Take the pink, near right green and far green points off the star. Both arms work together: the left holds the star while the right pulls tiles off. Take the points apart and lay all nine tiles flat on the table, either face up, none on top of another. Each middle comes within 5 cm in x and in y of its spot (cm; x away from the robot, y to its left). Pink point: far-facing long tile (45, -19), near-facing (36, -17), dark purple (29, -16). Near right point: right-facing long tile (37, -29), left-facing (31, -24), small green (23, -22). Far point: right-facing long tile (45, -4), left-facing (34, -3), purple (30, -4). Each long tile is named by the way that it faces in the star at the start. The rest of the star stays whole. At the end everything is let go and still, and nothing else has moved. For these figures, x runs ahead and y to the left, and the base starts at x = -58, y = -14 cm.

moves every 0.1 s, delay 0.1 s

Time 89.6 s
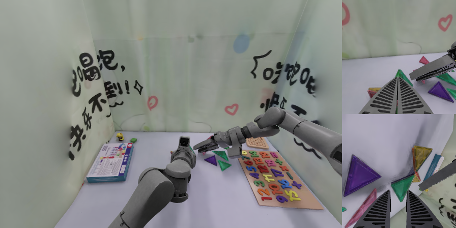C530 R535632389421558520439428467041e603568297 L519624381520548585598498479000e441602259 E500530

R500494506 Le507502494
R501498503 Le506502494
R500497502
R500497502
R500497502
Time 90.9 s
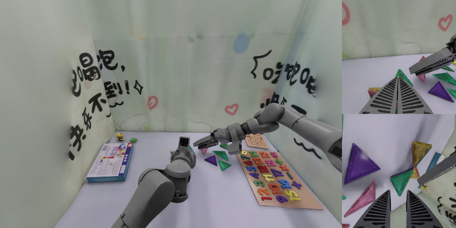C530 R535630391421558521439429466041e603566299 L519625381520548585598497479000e442602258 E500530

L500513507
L500510504
L499509502
L500505501
L500506500
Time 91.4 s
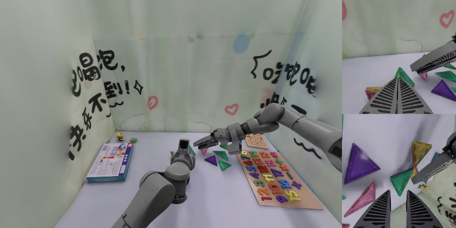C530 R535630391421558521439429466041e603566299 L519629383520548586598499478000e441602259 E500530

L501506500
L500507500e502501496
L500507500e502501496
L500508499
L500507500
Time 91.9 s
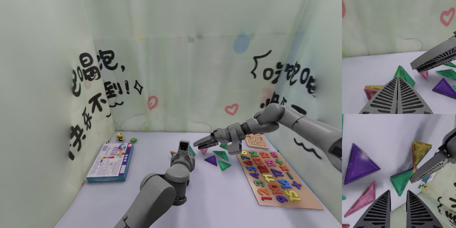C530 R535631391421558521439429467041e603566299 L519631383520548586598499478000e441602258 E500530

L500505499
L500504499
L500504498
L500504498
L501504498
L501503499
L501503499
L501503499
L501503499
L500503499
L500503499
L501503499
L501503499
L501503499
L501503499
R495505500500499501500 L500503499
R491510499 L500503499
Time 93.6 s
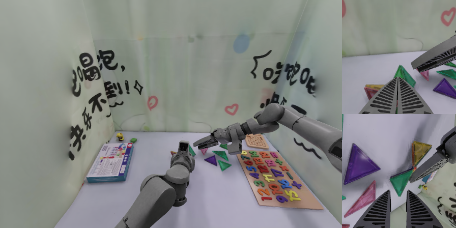C530 R535631391421557520439428466041e603567299 L519632384520547586598499478000e441602258 E500530

R490512500 L501503499
R494508500 L501503499
R495507500 L500503499
R495507501 L500503499
R494506502500499500500 L501503499
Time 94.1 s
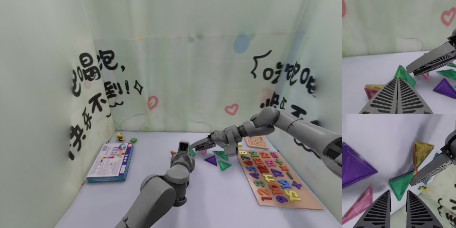C530 R531634391420557520440428466041e601568299 L519632384520547586598499478000e441602258 E500530

R495506501 L501503499
R496503503e500497502 L501503499
R496503503e501497501 L500503499
R498501505 L501503499
R498501504 L501502499
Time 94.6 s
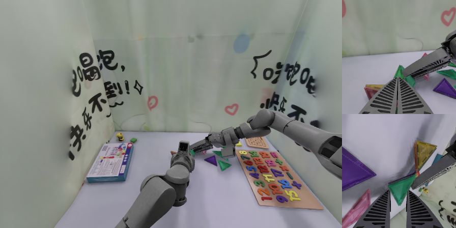C530 R529637391420557519440428466042e600568300 L519632384520547586598499478000e441602258 E500530

R498500502 L501502499
L501503499
R499500501501500500495 L501503498
R499500501501500500495 L501503498
R500501501501500500490 L501502499
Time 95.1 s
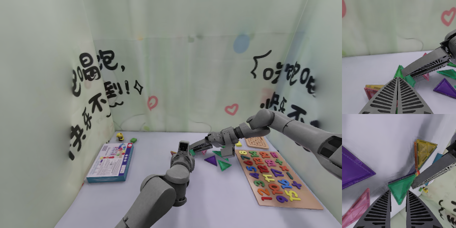C530 R529636391420557519440428465039e600568300 L519632384520547586598499478000e441602258 E500530

R500501501500500500490 L501502499
R500501501500500500490 L501503498
R500501501500500499495 L501502499
R500501501500500499495 L501502499
R500501501500500499495 L501502499
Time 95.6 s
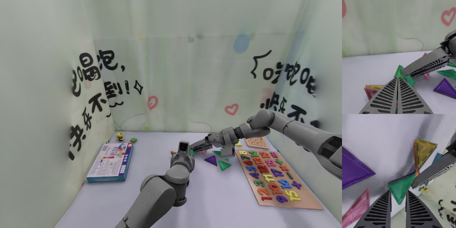C530 R529636391420557519440427466038e600568300 L519632384520547586598499478000e441602258 E500530

R500501501500500500505 L501502499
L501502498
L501502498
L501502499
L501502499
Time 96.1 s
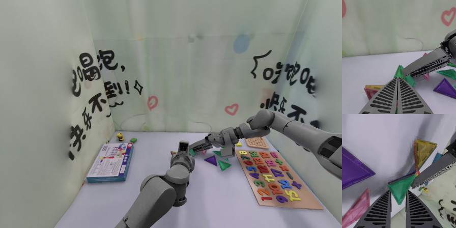C530 R529636391420556519441427466038e600568300 L519632384520547586598499478000e441602258 E500530

L501502499
L501502499
L501502498
L501502498
L501502499
L501502499
L501502499
R501499501 L501502499
R502498501 L501502498
R503497502 L501502499
R503497502 L501502499
R503496502 L501502499
R503496502 L501502499
R503496502 L501502499
R504496502 L501502499
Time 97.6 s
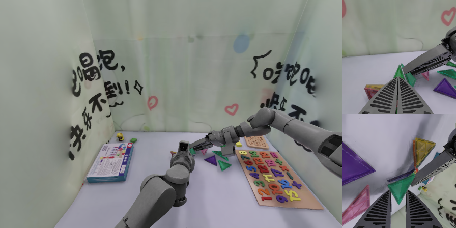C530 R529634392420556520441427466038e600567301 L519632384520547586598499478000e441602258 E500530

R505493503 L501502499
R505490504 L501502499
R511490512499506498500 L501495499
R517492519498512496500e509495497 L501488499
R515496520496515496500e508500494 L494486498505498500500
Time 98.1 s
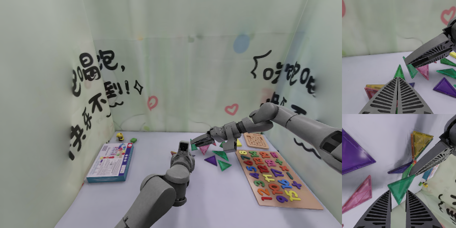C530 R533629398423558526437428472038e600566301 L519632382520549585597499477000e440602257 E500530

R515500522495517496500 L486484498511495501500
R505502522495518496500 L479490495514493502500
R496506519495517496500 L476492494515493502500
R489507520495517496500 L483501495510495501500
R488506521495518496500 L491506497505498500500
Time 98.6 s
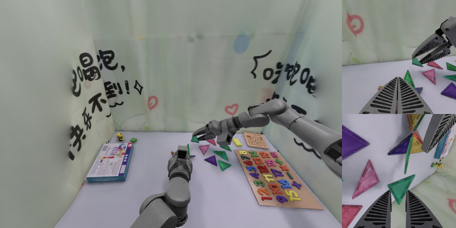C530 R536629409437565542427432497038e600569299 L513628380512532594599505486000e437602251 E500530

R485504522495518497500 L497505500503499500500e504501491
R484504523496518497500 L499503501e506502492
R483504522497517497500 L501503500
R483503518497514498500 L501503500
R485503514497511499500e482503506 L501504499
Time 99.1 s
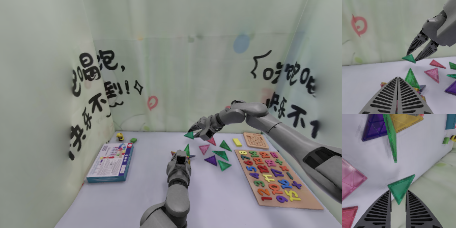C530 R531631421459573554426438527038e590576299 L511630380510528595599506488000e437602248 E500530

R488505511498508499500 L501504499
R492502511500506500500 L501504499
R495504508500504499500 L501504499
R497505505499503499500 L501504499
R498504504 L501504499
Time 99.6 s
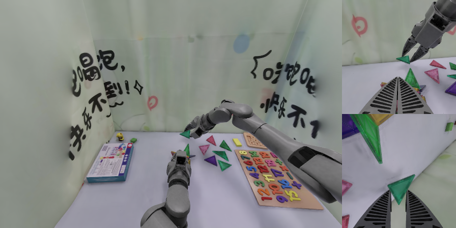C530 R527634424464575556429440535038e585577300 L511630380510528596599506488000e438603248 E500530

R499504503 L501504498
R500505502 L501504498
R500505502 L501504499
R500506501 L501504499
R500504501 L501504498
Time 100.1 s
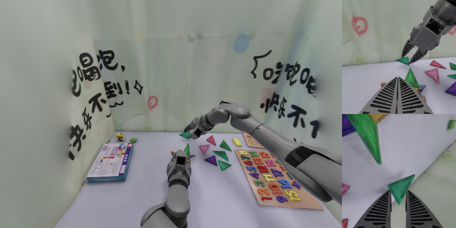C530 R527636425465575556429440536038e583577301 L511630380510528596599506488000e438603248 E500530

R500503501 L501504498
R500502501 L501504499
L501504499
L501504498e504501496
L501504498e504501496
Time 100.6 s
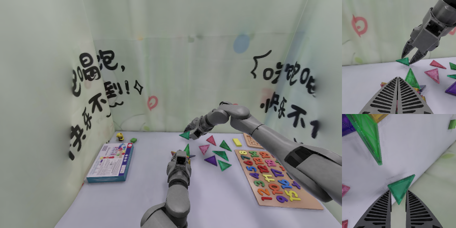C530 R527637425465575556429440536038e583577301 L511630380510528596599506488000e438603248 E500530

L501504498
L500504499
L500504499
L500504499
L500504499
L500504499
L500504499
L500504499
R500500500500500500514 L500504499
R500500500500500500506 L500504499
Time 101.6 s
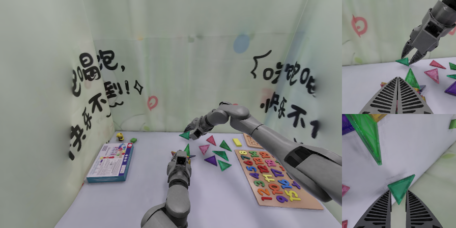C530 R527637425465575556429440536041e583577301 L512630380510528596599506488000e438603247 E500530

L500504499
L500504499
L500504499
L500504499
L500504499
R503491494 L500504499
R506483487 L500504499
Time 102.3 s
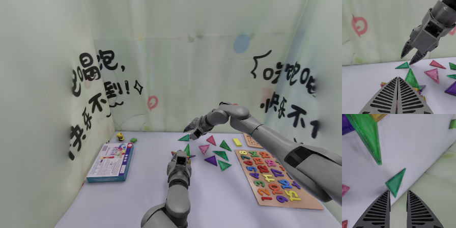C530 R527635425465575556428440536044e585577300 L512630380510528596599506488000e438603247 E500530

R507485476500494503495 L500504499
R506492467499489505495 L500504499
R506498461498486505490 L500504499
R505500460498484506490 L500504499
R505501472499489504490 L500504499
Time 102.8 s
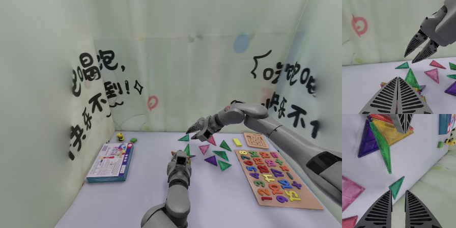C530 R528630412452572549428435525031e594577295 L512630380510528596599506488000e438603247 E500530

R506501475499491503492 L500504499
R502499472499489505495 L500504499
R503499472498489505500 L500504499
R504500484499494502500 L500504499
R502497488500495502500 L500504499
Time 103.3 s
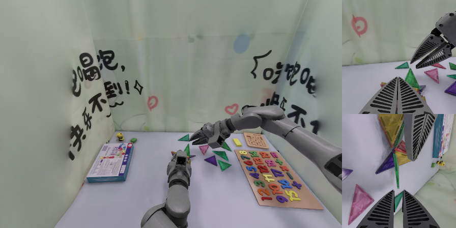C530 R529630399439569538429430513020e601575293 L512630380510528596599506488000e438603247 E500530

R501497486500495502500 L500504499
R503499486499495502500 L500504499
R503499489499496502500 L500504499
R503500491500496501500 L500504499
R502500493500497501500 L500504499
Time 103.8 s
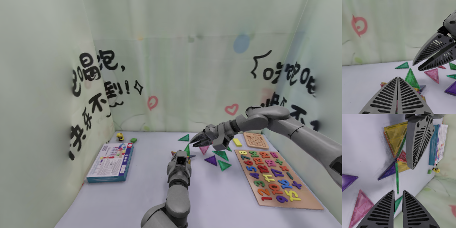C530 R529629394434567533431428508020e602574293 L512630380510528596599506488000e438603247 E500530

R501499493500497501500 L500504499
R501499493 L500504499
R502500493499497501500 L500504499
R501500493e506494501 L500504499
R501500497e506495500 L500504499
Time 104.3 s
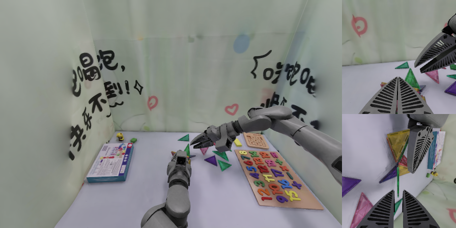C530 R530630391431566529432427506020e603573293 L512630380510528596599506488000e438603247 E500530

R502496501 L500504499
R500496501 L500504499
R499498500 L500504499
R499498499 L500504499
L500504499
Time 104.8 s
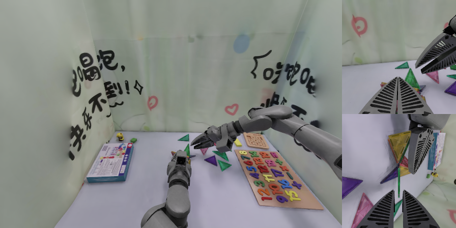C530 R530629390431566529432427506020e604572293 L512630380510528596599506488000e438603247 E500530

L500504499
L500504499
L500504499
L500504499
L500504499
L500504499
L500504499
R493508504 L500504499
R486516507500499500500 L500504499
R483518507 L500504499
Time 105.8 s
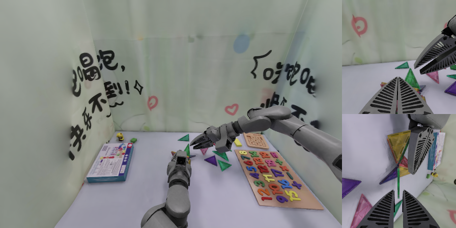C530 R528632391431566529432427506020e603572294 L512630380510528596599506488000e438603247 E500530

R483513507 L500504499
R489508505 L500504499
R494503503 L500504499
R498501502 L500504499
R499501502e503496501 L500504499
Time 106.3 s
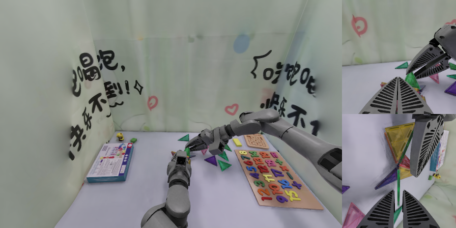C530 R523636393430566528432427505020e598574296 L512630380510528596599506488000e438603247 E500530

R500501501500500499480e504496501 L500504499
R502496504501500499480 L500504499
R502498503501500499495 L500504499
R501499502 L499504499
R501499502 L499504499
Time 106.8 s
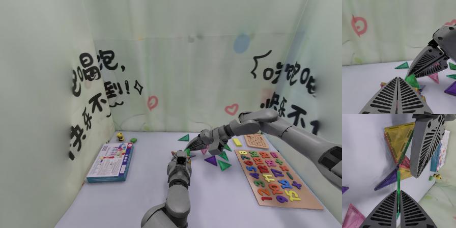C530 R523636393431567528432427505004e599573296 L512630380510528596599506488000e438603247 E500530

R501499502500501502496 L499504499
R500498501499503505496 L499504499
R500499501498504507496 L500504499
R499500498498504508496 L500504499
R499500498498504508496 L500504499
R500500498497505509496 L500504499
